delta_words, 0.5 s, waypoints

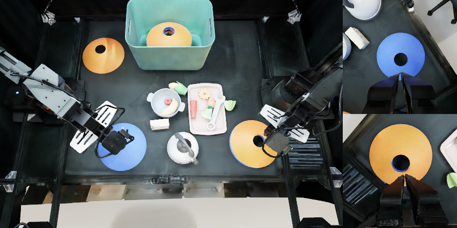R 339 695 150, -12 98 -16, -78 0 62, 0. L -192 633 133, 13 99 -8, -57 1 -82, 0. Camera 814, 1 95 31, 100 -1 0

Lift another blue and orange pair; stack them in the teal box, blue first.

R right 2 down 23 near 2 tipaway 0 L down 66 near 1 tipaway 1 tipleft 1
